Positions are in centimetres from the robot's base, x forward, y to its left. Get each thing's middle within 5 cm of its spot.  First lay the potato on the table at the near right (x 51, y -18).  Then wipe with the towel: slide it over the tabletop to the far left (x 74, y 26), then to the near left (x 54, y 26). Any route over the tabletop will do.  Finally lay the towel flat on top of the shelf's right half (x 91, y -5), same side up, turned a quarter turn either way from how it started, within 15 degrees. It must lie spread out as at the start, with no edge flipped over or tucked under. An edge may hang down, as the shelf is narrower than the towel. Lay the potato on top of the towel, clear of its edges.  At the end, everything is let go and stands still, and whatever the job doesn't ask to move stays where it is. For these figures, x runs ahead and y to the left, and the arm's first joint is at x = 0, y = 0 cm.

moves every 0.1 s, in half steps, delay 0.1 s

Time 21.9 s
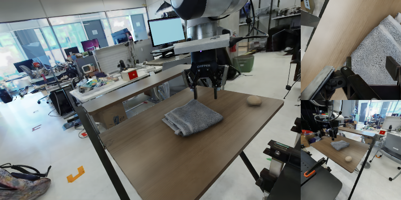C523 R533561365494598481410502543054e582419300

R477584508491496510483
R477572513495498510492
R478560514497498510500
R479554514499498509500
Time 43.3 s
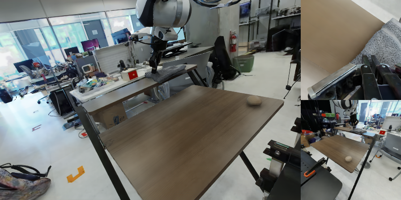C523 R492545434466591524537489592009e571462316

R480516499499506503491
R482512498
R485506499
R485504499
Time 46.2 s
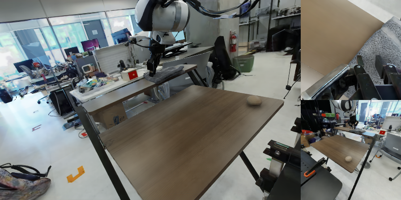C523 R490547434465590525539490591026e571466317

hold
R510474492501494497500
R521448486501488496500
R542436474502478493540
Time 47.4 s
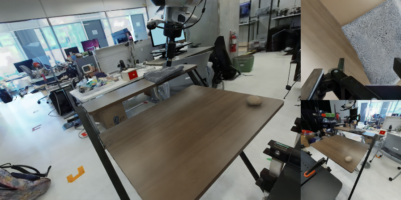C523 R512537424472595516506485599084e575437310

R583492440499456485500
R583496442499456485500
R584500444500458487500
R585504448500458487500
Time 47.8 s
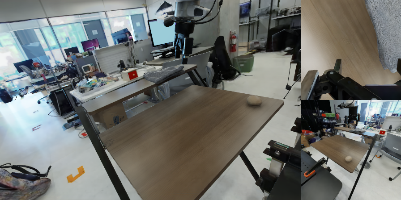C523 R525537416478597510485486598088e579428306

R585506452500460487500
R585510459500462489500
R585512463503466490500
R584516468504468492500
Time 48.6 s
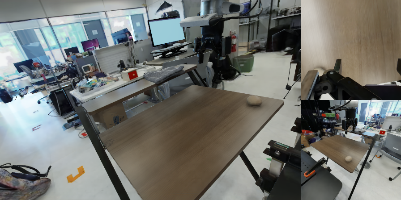C523 R551544400489599502452493587088e587417302

R577528477507470491500
R575528479508470493500
R575528479508470493500
R575528479505470492500
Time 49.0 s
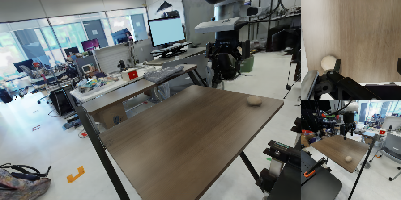C523 R562550393494600501440496580088e590415301

R575528479505470492500
R551516494507478495500
R546514498507480495500
R541510502508480497500
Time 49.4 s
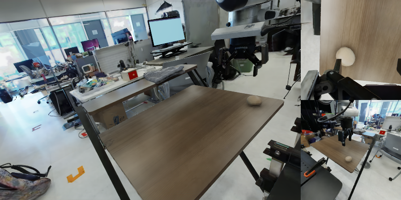C523 R573556387498600500431499572088e592413300

R542512504508480497500
R531506510506486498500
R528504513506486498500
R521502516506488500500
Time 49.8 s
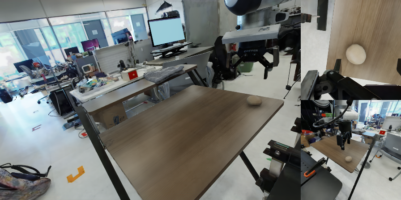C523 R579559383501600500426501567088e593412300

R519502519506488500500
R519502519506490500500
R518500519506490500500
R516500522506490500500
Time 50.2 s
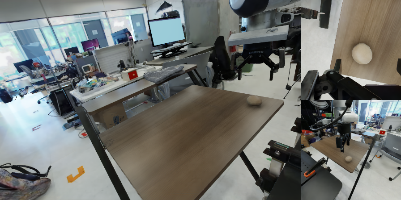C523 R582560381502600500423502564088e593412300

R514500522506490500500
R514500522506490500500
R509496524506492500500
R504494528507494502500
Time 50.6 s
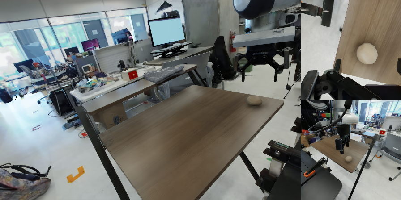C523 R585562380503600500421503562088e594412301

R500492530507496502500
R499492532507496502500
R498492530507496502500
R498492530507496502500
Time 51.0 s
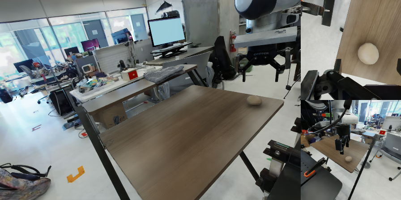C523 R585562380504600501421503561088e594412301

R499494528
R499496522
R499498515
R497500510
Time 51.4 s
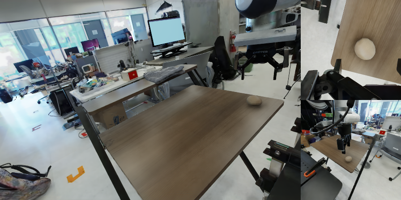C523 R585561383503600503420500560088e595412301

R497502503
R498504501
R500506500
R502506499
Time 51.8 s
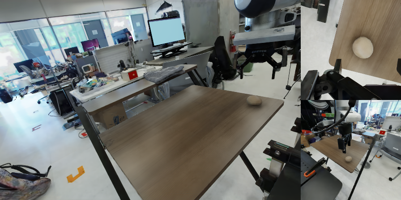C523 R585560383502600504420500560088e595412301

R502504499
R502504499
R502504499
R502504499
R502504499
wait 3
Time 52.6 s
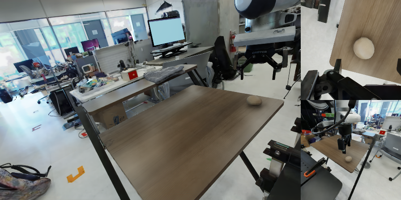C523 R585561383503600503420500560088e595412302

hold
R500524506500500500486
R501552508500500500486
R500576513500500500488
R499586515
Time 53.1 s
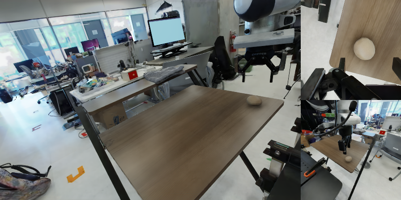C523 R585564383503600503420501559075e594414303

R499570515
R497562514
R494550513
R493544511
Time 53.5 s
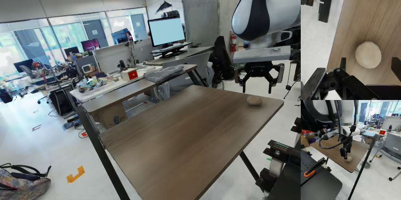C523 R586575384505600502420503559074e591422310

R495538510
R495532510
R495526508
R495524508
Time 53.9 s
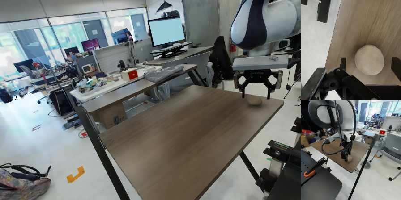C523 R586580385505600502420503559074e591425312

R494522506
R494522506
R496518508
R496512508
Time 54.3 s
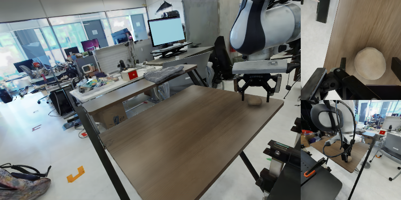C523 R586583385505600502419503559074e590427314

R496508506
R496504506
R495500504
R495500504
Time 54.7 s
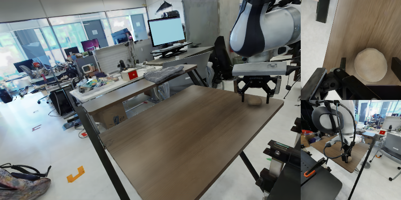C523 R586584385505600502419503559074e590429315

R495500504
R497500503
hold
hold
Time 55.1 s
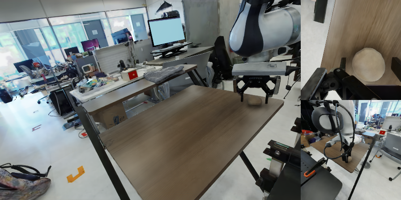C523 R586584386503600503420501559074e590429315

hold
hold
hold
R499500498500500500460
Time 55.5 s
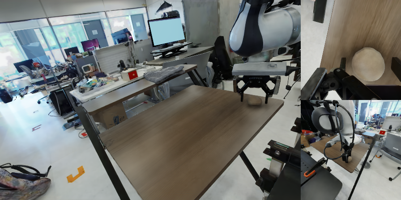C523 R586584386503600503420500560074e591429315

R499500498500500500460
R501500497500500500460
R501500497500500500460
R501500497500500500460
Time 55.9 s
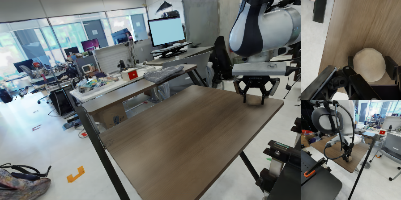C523 R585584386503600503420500559049e591429315

R501500497500500500460
R501500497500500500460
R501498497500500500460
R501498497498500501460
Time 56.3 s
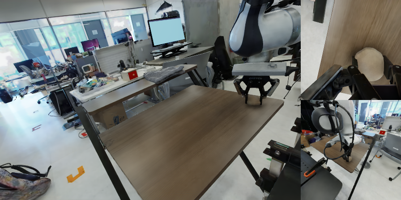C523 R585585386503600503420500560042e591429315

hold
hold
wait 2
R494470502502492499490
R491442505506484500490
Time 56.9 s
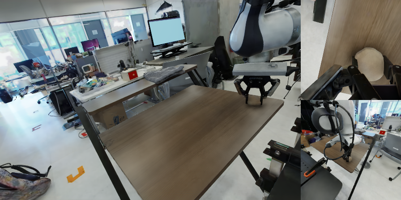C523 R586585386503600503419500559042e591428315

R486414507508478499490
R485394505510474498490
R483388506512472498490
R481390505511470496490
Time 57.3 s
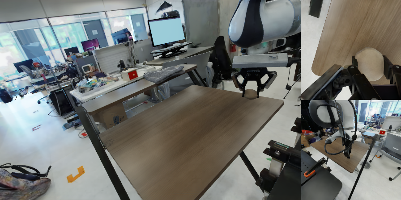C523 R583576389501600508414497551042e592423312

R471398508511470496490
R464408511511470494490
R453420517509470495490
R448430521509470495490
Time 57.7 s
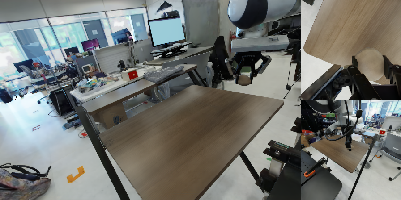C523 R577562392499599515408494538042e594416305

R444438527507470495490
R441442536509470495490
R436446542509472495490
R433448545509472495490
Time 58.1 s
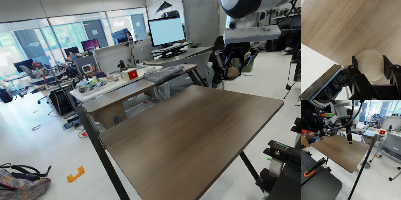C523 R568553396497598520403492523042e594413302

R429450545506472494490
R427450545506472494490
R425450546509472495490
R426454548509472495490
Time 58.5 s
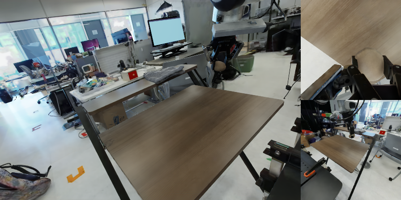C523 R557546403494597524401491510042e593413301

R428456547509472495490
R427460550508474493490
R425462552508474493490
R424464555510474492490
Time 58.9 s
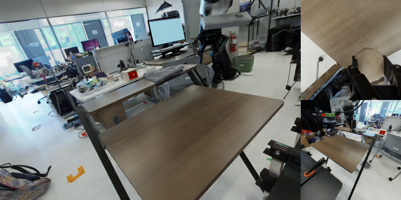C523 R547538408490595528400491496042e592413301

R423468558510472492490
R423470558510472492490
R422476562511470494490
R422480566511470494490
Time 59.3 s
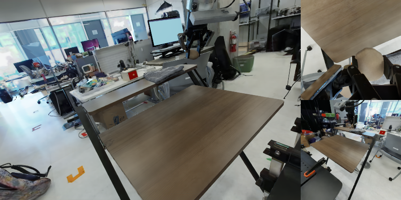C523 R535531414487594532402492482042e590416302

R423488570511470494490
R423496575511472494490
R421506577511474494490
R422516579510476492490
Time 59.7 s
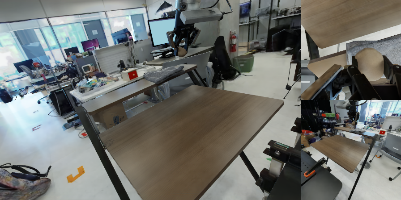C523 R524528422482592535406493468042e588421307

R423528581510476492490
R424536583511476494490
R424540585511476494490
R427542586511478494490
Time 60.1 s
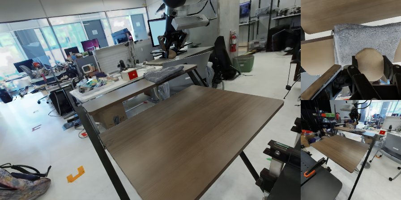C523 R514530431478591536410496457042e585431313

R444532569509484495490
R451538558507488495490
R458540549505490496490
R461540544505492496490
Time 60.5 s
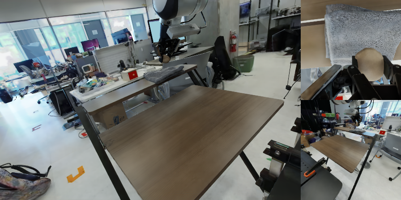C523 R508535439476590537413498450042e582443318

R467534537505492496490
R474532528505494496490
R480530520504496494490
R484528514502496495490
